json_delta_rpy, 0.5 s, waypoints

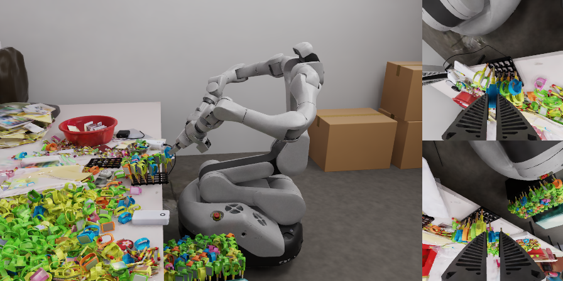R 300 46 154, 49 59 -64, -77 64 0, 26. L 356 208 177, 55 -54 -64, 43 84 -34, 16. Base. Camera 258 1865 829, -5 -94 -34, -100 5 0

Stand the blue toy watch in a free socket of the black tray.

{"right": {"position": {"x": 0.3, "y": -0.2, "z": -0.1}, "rotation": {"roll": -0.2, "pitch": 0.2, "yaw": 0.1}}, "left": {"position": {"x": 12.4, "y": -49.0, "z": -29.3}, "rotation": {"roll": 16.2, "pitch": -6.9, "yaw": -18.1}, "grip": 0.10}, "base": {"forward": -0.4, "left": 0.1, "turn_left": 0.0}}
